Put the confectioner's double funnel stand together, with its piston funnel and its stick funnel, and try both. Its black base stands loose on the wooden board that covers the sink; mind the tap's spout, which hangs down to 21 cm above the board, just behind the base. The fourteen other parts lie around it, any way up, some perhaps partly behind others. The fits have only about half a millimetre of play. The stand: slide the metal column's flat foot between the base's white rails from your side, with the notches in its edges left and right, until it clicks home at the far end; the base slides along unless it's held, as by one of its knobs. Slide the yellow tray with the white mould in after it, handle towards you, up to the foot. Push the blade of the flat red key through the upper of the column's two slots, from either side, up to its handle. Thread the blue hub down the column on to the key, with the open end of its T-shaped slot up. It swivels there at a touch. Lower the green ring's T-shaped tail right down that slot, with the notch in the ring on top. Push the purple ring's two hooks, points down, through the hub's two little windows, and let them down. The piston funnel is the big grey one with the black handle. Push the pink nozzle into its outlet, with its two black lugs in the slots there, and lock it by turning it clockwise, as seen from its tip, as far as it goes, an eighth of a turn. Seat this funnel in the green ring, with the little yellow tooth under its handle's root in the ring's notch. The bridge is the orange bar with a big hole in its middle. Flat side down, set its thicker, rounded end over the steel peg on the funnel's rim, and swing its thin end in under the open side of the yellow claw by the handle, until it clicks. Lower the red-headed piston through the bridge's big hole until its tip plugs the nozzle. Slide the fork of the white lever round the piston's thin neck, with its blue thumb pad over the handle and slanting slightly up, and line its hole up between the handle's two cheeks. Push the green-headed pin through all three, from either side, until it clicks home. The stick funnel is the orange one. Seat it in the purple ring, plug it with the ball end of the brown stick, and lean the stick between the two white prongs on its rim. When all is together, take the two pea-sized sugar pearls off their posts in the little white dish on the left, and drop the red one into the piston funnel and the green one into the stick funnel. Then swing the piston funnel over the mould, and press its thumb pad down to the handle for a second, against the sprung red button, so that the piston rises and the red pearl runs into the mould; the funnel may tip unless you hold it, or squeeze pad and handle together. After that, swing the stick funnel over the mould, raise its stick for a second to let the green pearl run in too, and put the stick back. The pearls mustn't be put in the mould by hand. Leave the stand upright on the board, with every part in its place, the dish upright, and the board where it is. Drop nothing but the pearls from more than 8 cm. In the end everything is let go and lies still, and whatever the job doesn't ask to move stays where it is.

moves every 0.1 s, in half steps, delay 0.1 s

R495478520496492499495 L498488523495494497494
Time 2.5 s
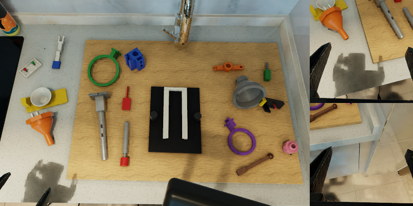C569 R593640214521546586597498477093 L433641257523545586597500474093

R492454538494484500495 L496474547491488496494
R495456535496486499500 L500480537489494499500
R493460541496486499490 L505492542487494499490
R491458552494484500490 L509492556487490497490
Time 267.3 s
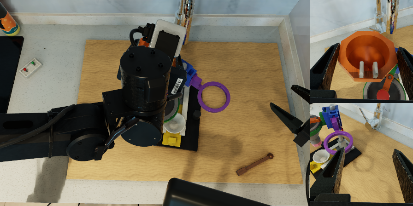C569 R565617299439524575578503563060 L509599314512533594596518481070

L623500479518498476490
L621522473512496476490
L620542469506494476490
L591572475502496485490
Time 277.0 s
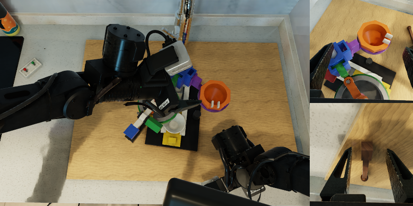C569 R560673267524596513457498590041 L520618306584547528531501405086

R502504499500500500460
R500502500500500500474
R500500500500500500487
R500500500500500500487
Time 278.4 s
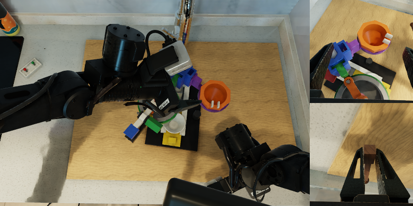C569 R558660268516598512457496590014 L520618306584547528531501405086

R478390533505502540490
R478386539506504546490
R478386541507504548490
R473390545506504552490
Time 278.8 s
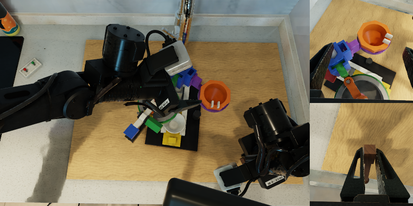C569 R553642273488598513461483591014 L520618306584547528531501405086

R469392546505506557490
R470396550504508559490
R468402550504508561490
R469414552505508563490
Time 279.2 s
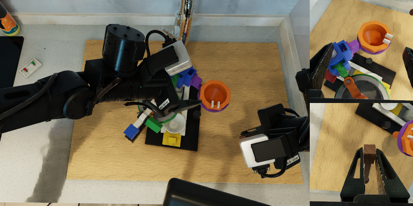C569 R545621281447584515476468592014 L520618306584547528531501405086

R471420552505506563490
R472434551504506561490
R470442550507506562490
R472464543505504555490
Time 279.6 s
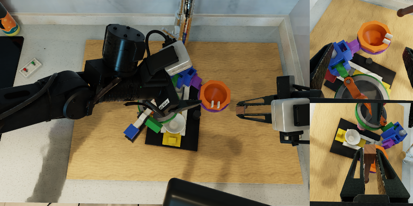C569 R537605292413546520499459591014 L520618306584547528531501405086

R477484531502502547490
R484510523501502535490
R489528513501502525490
R493542506499502511490
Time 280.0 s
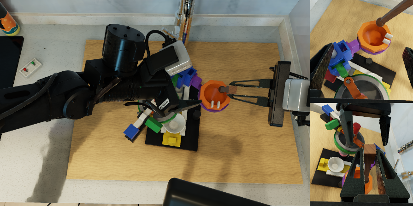C569 R534606297406525522510459590014 L520618306584547528531501405086

R496550499
R498536499
R500526500
R502518501
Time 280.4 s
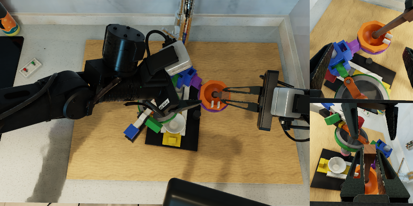C569 R534613297406524523511459591014 L520618306584547528531501405086

R502518499
R500512500
R500506500
hold
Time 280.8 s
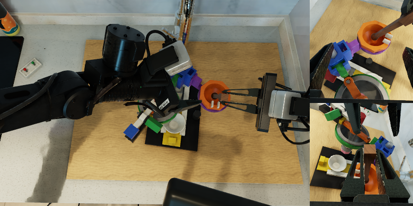C569 R534615297406524523511459591014 L520618306584547528531501405086

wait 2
R499496498
R501492498502500501490
R501492498
R501494498501502504490
R502502499
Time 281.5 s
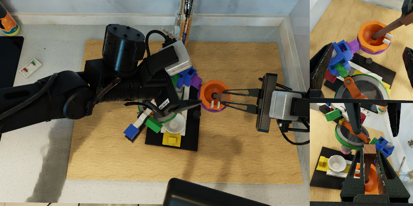C569 R534614297405523523512458590014 L520618306584547528531501405086

R499512498502500499490
R500512500
R498512501
R498514501
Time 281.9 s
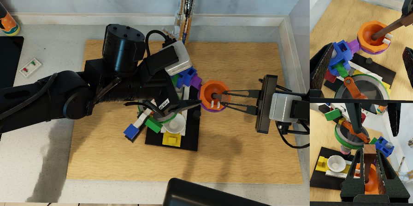C569 R534616297405522523512457590014 L520618306584547528531501405086

R498518501
R500518500
R500514500
R500512500
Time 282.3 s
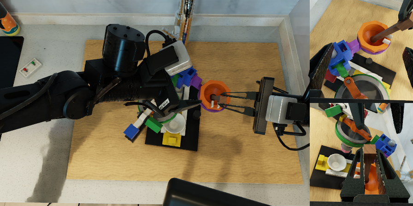C569 R534619297405523523512458590014 L520618306584547528531501405086

R500512500
R500514500
R500516500
R500514500
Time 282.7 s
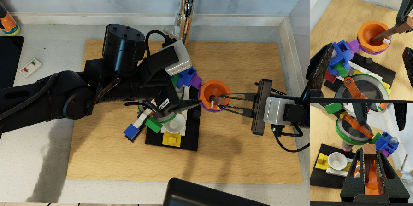C569 R534621297405523524512457590014 L520618306584547528531501405086

R500516500
R500516500
R500516500
R500516500
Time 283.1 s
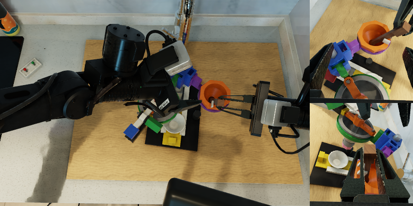C569 R534624297405523524512457590014 L520618306584547528531501405086

R500516500
R500514500
R500510500
R500508500
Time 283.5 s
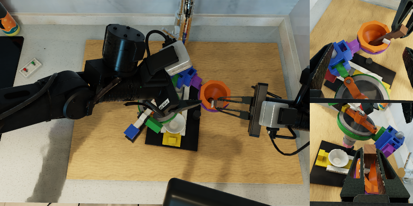C569 R534625298405522524512457589014 L520618306584547528531501405086

R498506499
R498506499
R498506499
R499506498
R499506498
R499506498
R498504501
